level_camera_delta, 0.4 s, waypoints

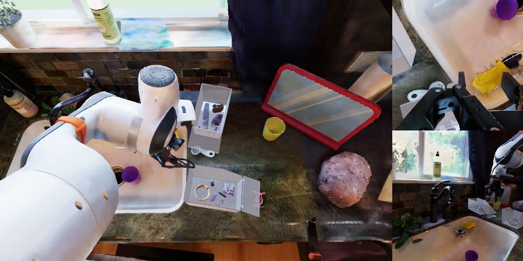R -112 677 312, -10 99 2, -84 -10 53, 50. Camera 850, -1 88 47, 100 1 0

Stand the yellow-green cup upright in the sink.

R665502527508508496499
